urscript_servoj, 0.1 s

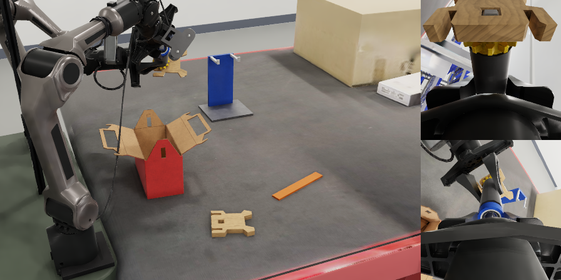R joints 34 87 -90 24 54 85, 299 -6 331, 38 70 -61, 66 26 71, 40. L joints -32 80 -30 10 -53 51, 316 64 288, 76 -63 16, 22 48 85, 38. Camera -63 -1136 692, 35 81 -47, 92 -40 0
servoj([0.5976, 1.5162, -1.5641, 0.4198, 0.9404, 1.4897]) # right
rq_move(137) # right
servoj([-0.5527, 1.4024, -0.5227, 0.1667, -0.9315, 0.8891]) # left
rq_move(142) # left

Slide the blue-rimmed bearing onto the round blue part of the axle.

servoj([0.6214, 1.5390, -1.5685, 0.3998, 0.9134, 1.5089]) # right
rq_move(174) # right
servoj([-0.5526, 1.4030, -0.5227, 0.1705, -0.9333, 0.8879]) # left
rq_move(182) # left
